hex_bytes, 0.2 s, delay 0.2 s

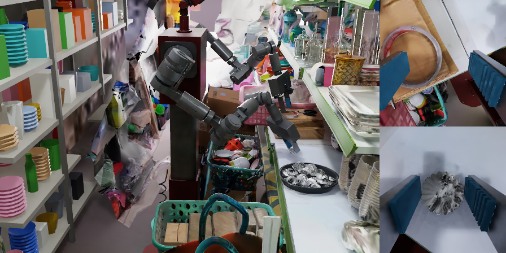R 456 752 1792, 48 84 25, 46 1 -89, 44. L 456 630 1990, 28 96 -7, -53 10 -84, 61. Base. Camera 792, 0 34 94, 100 0 0

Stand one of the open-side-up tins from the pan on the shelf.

7E280482D8008008006A28008008008008008002A8800800800
